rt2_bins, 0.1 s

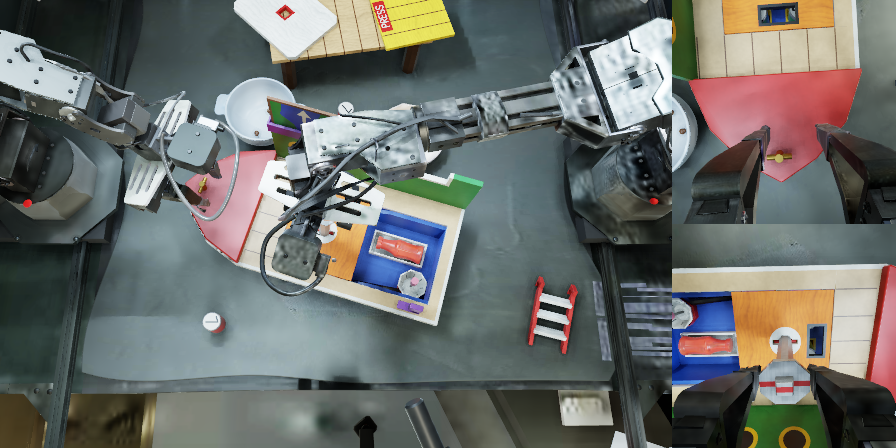R -87 30 141, 0 0 -100, 31 95 0, 38. L -43 198 132, -14 -48 -87, -96 29 0, 35. Camera -313 20 825, 30 -1 -95, 0 -100 1

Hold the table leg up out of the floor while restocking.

0 128 128 128 128 128 128 147 128 128 128 128 128 128 113
